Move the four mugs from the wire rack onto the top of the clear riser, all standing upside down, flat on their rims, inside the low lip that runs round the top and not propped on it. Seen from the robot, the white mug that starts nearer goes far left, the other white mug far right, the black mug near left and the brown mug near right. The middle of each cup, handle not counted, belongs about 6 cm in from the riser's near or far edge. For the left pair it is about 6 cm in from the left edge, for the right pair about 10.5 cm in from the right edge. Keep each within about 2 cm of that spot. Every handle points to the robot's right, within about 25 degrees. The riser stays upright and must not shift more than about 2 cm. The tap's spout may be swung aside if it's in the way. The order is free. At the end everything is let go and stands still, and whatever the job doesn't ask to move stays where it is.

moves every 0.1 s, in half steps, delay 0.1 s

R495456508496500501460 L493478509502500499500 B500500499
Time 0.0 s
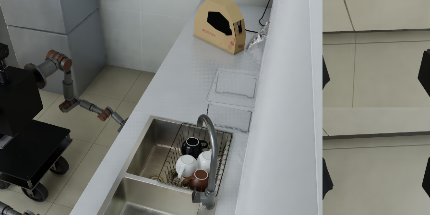C539 R385930490572565477468503405072e258888530 L459932698569567473465498406072e336887751 E500510

R495408521494500502460 L479456514504502499500
R497392522497502499477 L478448515
R496392523499500498492 L478448515501502502500
R495392521 L478448516
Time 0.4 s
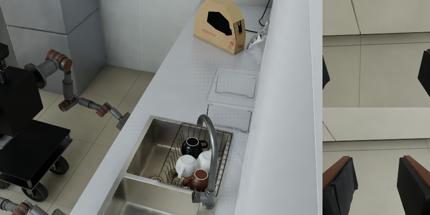C539 R383911494570566475467499405030e261888532 L455921703569568475466500406072e335887754 E500510

R497392520 L478448515
R497390522 L478448515
R508398516504498499500 L478450516501500502500
R505438509501500497500 L486472507
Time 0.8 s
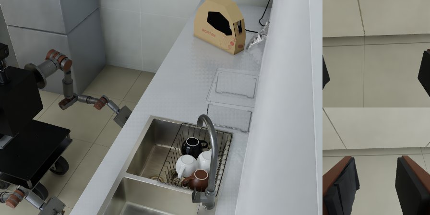C539 R381891498570567477468500405029e265884524 L451910707569568475466500406072e334884757 E500510

R496468506496504495500e443422342 L495490498
R494450513501500502500e478288108 L487476505
R492450507492496503500e551206093 L487476507
R476436504492500503500e622132173 L486468507
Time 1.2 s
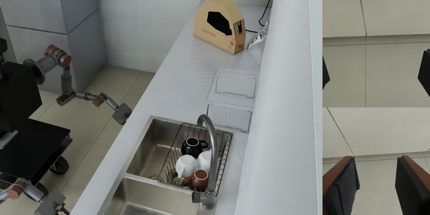C539 R384881503573565478467504406029e269860491 L450906708569568475466500406072e332877759 E500510

R465412492493502505500e639132279 L480454514
R455382463491510503500e614150358 L478448516
R454362455492514503500e587180417 L478448516503502501500
R461352463492512501500e565218457 L482450515
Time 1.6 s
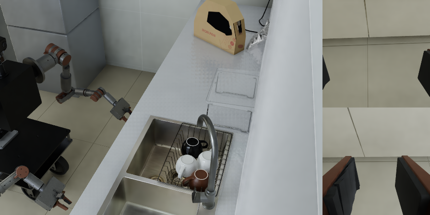C539 R381865509572566479470502405029e288814460 L445896712568569476466500406072e329872761 E500510

R480400473493508498500e535324485 L486466507
R497416497 L486470507e470458483
R495450508 L485474505e476466485
R495436510503500501500 L488468509
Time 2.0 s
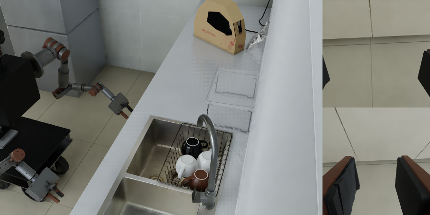C539 R379847507572565474467499406029e296781456 L443889715568569476466501406072e325863762 E500510

R493454509 L487474505
R501432508 L486470507
R494454506 L486474507
R500434511501500502500 L486468509
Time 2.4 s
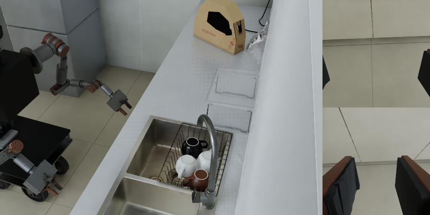C539 R379836508571565474466500406029e298769457 L441883717568569476466501406072e324853767 E500510

R495456508e512442504 L487474505501502502500e512444570
R501436508503500501500 L484468508e563398669
R496454506 L485476505
R501436508501500502500 L478470510505506502500e594368643
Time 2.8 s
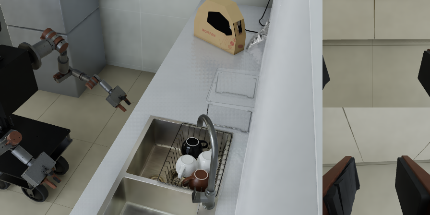C539 R379825511570567475466500406029e300758458 L439877720568569476466501406072e336835788 E500510

R500412511503500508500 L480460520497502499500
R505436507e503446503 L477472513505508502500e873160632
R506436506503502501500e501452504 L466468517506508504500e889136524
R505408507502502506500 L462452543508506504500e797172476
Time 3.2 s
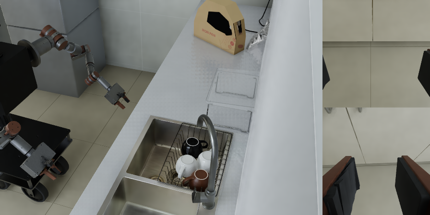C539 R379812512566572476466499406029e301746459 L437871714567569472466496406072e369800807 E500510

R507394513505500507500 L468434584511502502500e688218467
R506390511503500508500 L472432587511498502500e583298483
R505394509503498508500 L482442549504504499500
R503438503 L484468514505500502500
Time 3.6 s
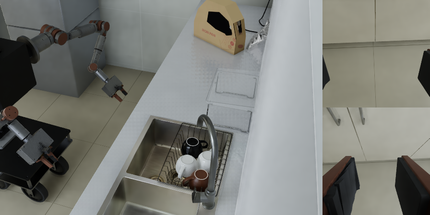C539 R380789514561576478467499406029e300732460 L433858725568568473465498406072e398761804 E500510

R497438497503496503500 L480468514506498504500
R490414495503492508500 L476458515497502503500
R494440496 L481470513504500505500
R490442489502492506500 L480468514506498504500
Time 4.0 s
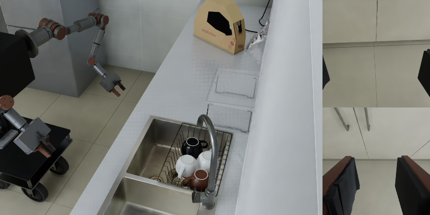C539 R380776514561577482471500404029e297720459 L430851729567570476466500406072e398751805 E500510

R479418484503486509500 L476458517498502501500
R487442488503494503500 L479472514503502503500
R482444481501488504500 L479470514506500504500
R469422473502476510500e432444478 L476456517499502503500
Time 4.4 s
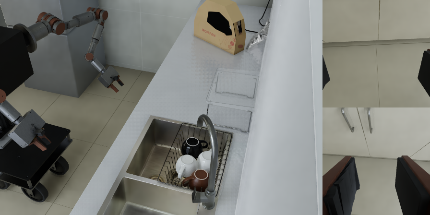C539 R376764511557581489483499402029e290711456 L427843731567570475466500406072e398741806 E500510

R482444479502488506500e455448487 L479470514503500503500
R480444475501486504500 L479468514506498504500
R465422468501474508500 L476456515499502503500
R477446478502486506500 L481470513503500503500
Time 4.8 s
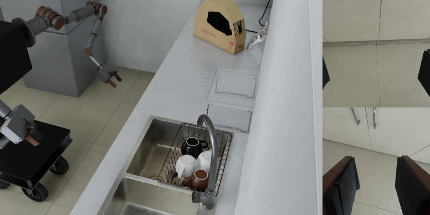C539 R371749505554584499500499400029e280702452 L424835735566570475465499406072e397732806 E500510

R477446478502486506500 L481468513504498505500
R465422468499474509500 L476456517499502503500
R480446480501486504500 L481470513503500503500
R480446480502486506500 L479470514506498504500
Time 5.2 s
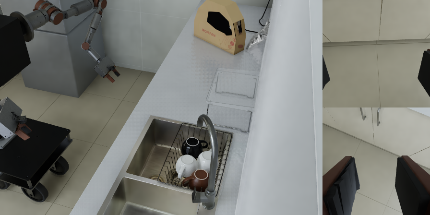C539 R367736500551586505512499401029e271694450 L422828738565572476466500406072e398721806 E500510

R463422469500474511500 L475456518
R464406464499472509500 L474450522499504503500
R480446480499486504500 L480468514504500505500
R481446482499486504500 L482468515506498504500
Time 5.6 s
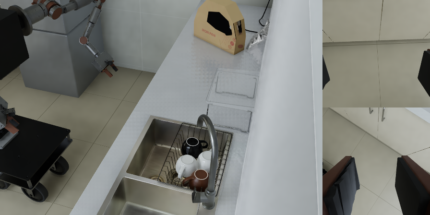C539 R361721494545589513529499404029e267687450 L418819741565572476465500406072e398712806 E500510

R479462484498488505500 L484476508
R497484497 L489494504
L492504501
L494504500
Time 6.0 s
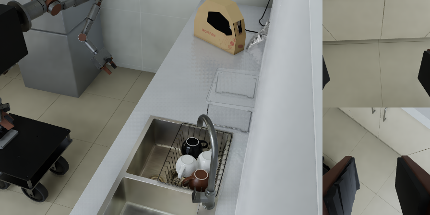C539 R359717492542590514535499406029e266682449 L417816741565572477466500406072e397708806 E500510

L494502500
L494502502
L496502501
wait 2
B505502502
B509504504
B514506505
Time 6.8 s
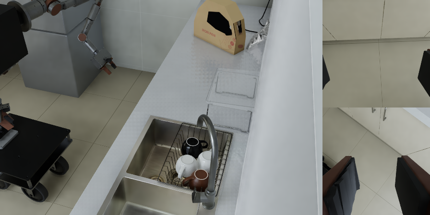C539 R359717492542590514534499406029e267682449 L417816742565573477466500406072e398708807 E500510

B517507507
B518508508
B518508508
B518508508
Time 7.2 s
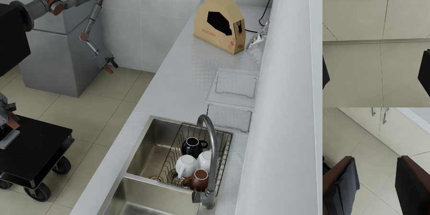C539 R365717494542590515536499407029e272682450 L420816744565573477467500406072e400708808 E500510

B518508508
B518508508
B518508508
B518508507
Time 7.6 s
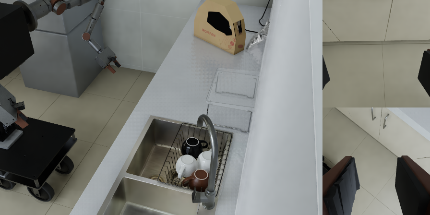C539 R373717496541590515537499407029e281682450 L424816746565573479469500405072e403708811 E500510

B518508507
B518507508
B518507508
B518507508
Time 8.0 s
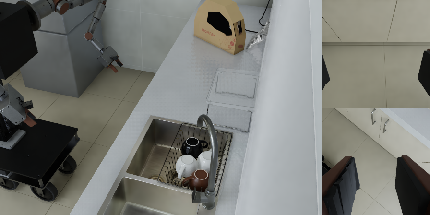C539 R380717497541590516538499408029e289682450 L428816749566573479470500405072e405708813 E500510

B518508508
B519508508
B519508508
B519508507
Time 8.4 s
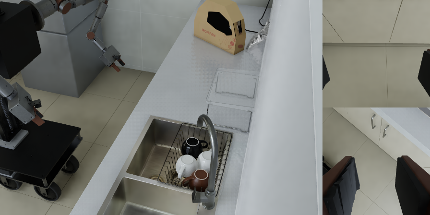C539 R387717499541590516540499408029e297682451 L432816751566573480471500404072e408708815 E500510

B518508507
B518508508
B518508508
B518507508
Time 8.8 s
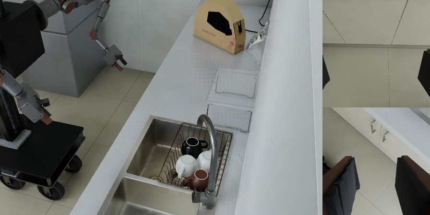C539 R394717501541590517541499409029e305682452 L435816754566573481473500404072e411708817 E500510

B518507508
B518507508
B518508508
B518508507
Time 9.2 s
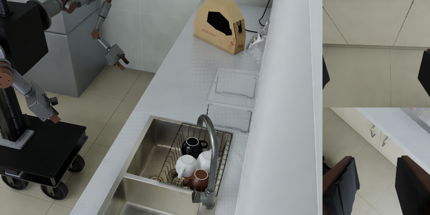C539 R402717503540590518542499409029e313682452 L439816756566573482474500403072e413708819 E500510

B518508507
B518508508
B518508508
B518508508
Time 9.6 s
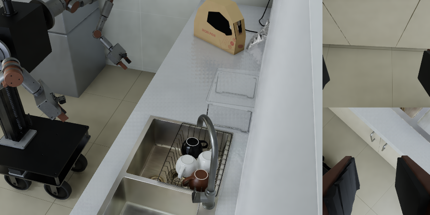C539 R408717505540590518543499410029e320682453 L442816759567573483475500403072e416708821 E500510

B518508508
B518507508
B519507508
B519507508
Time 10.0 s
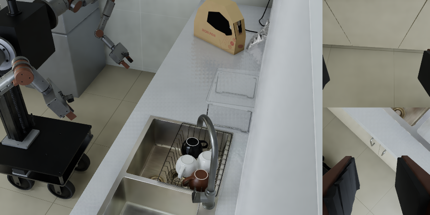C539 R416717507540590519545499411029e328682454 L446816762567573484477500403072e418708824 E500510

B519508507
B518508507
B518508508
B518508508
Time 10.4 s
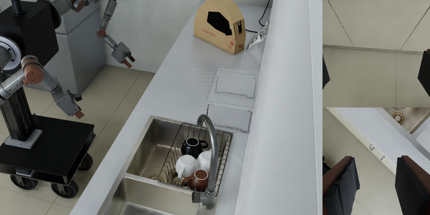C539 R423717510540590519546499411029e336682455 L449816764567573485478500402072e421708826 E500510

B518507508
B518508508
B518507508
B518508508
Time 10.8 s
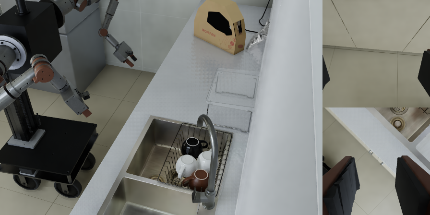C539 R430717512539590520547499412029e344682457 L452816767567573486480500402072e423708828 E500510

B518508508
B518508507
B518508507
B518507508
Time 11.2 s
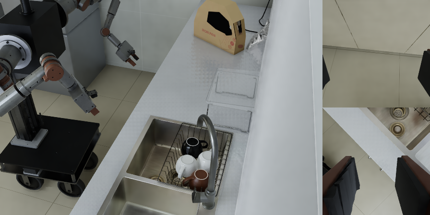C539 R436717515539590520549499413029e352682458 L456816770567573487481500402072e426708831 E500510

B519507508
B519507508
B519508508
B518508508
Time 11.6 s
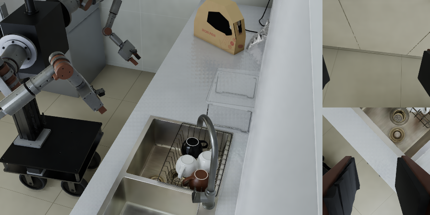C539 R443717517539590521550499413029e358682459 L459816772568573488482500402072e428708833 E500510

B518508508
B518507507
B518507507
B518507508
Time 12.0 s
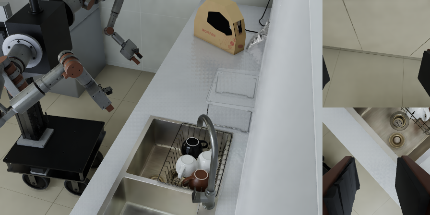C539 R450717520538590522551499414029e367682461 L462816776568573489484500401072e431708836 E500510

B518508508
B518508508
B518508508
B518507508
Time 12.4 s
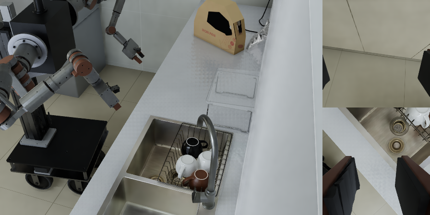C539 R457717523538590522552499415029e375682462 L465816779568573490485500401072e433708838 E500510

B518507508
B518507507
B519508507
B519508508
